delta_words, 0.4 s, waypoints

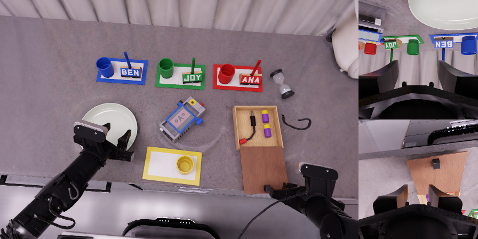R 312 638 43, 10 91 39, -98 2 20, 37. L -170 618 198, 31 55 78, -94 5 33, 59. Camera 762, 1 94 35, 100 -1 0

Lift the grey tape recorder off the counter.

R right 52 up 42 away 12 tipaway 15 cw 10 tipright 5 open 1 L right 90 down 7 away 22 tipaway 4 cw 14 tipright 1 open 12
